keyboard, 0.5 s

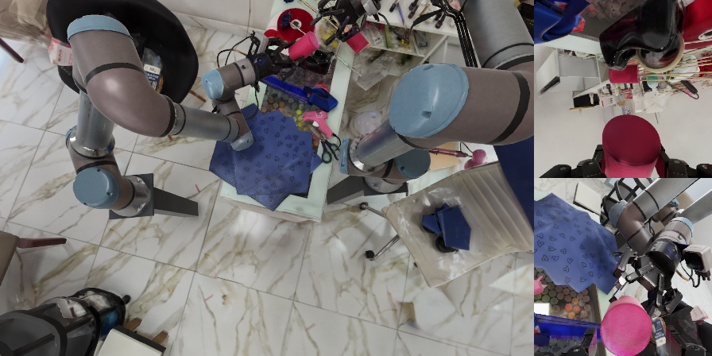R 157 740 590, -72 64 -26, -69 -62 37, 70. L 91 788 563, 86 16 49, -46 -16 87, 52. Camera 1014, -1 98 18, 100 1 0

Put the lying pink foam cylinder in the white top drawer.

R> a1 f1 s1 L> x40
